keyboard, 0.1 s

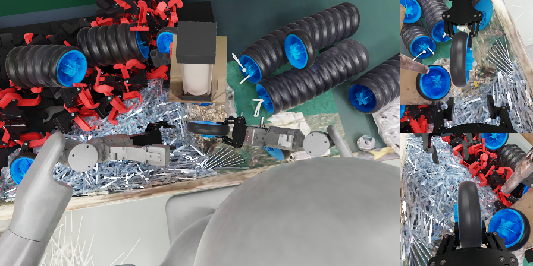R 63 761 219, -89 38 24, 9 -37 93, 31. L -83 725 188, 69 65 32, 1 42 -91, 53. Camera 944, 0 96 27, 100 0 0

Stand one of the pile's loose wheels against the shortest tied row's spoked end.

R> d8 r4 w3 e1 x14 L> a9 r1 s4 q2
